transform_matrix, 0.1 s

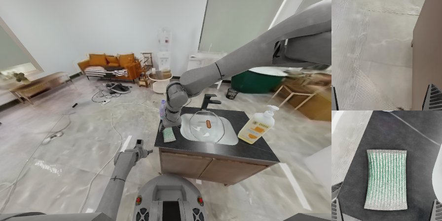R 446 2 119, 22 4 -97, 22 -98 1, 119. L 447 211 -183, 51 -3 -86, -1 -100 3, 119. Base. Camera 52 26 640, 75 0 -66, 0 -100 0
right matrix: 0.950 0.221 0.219 0.446 0.217 -0.975 0.043 0.002 0.223 0.006 -0.975 0.119; gripper: 0.119
left matrix: 0.860 -0.013 0.510 0.447 0.005 -0.999 -0.033 0.211 0.510 0.031 -0.860 -0.183; gripper: 0.119
base: 0.000 0.000 0.000

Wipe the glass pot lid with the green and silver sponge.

done
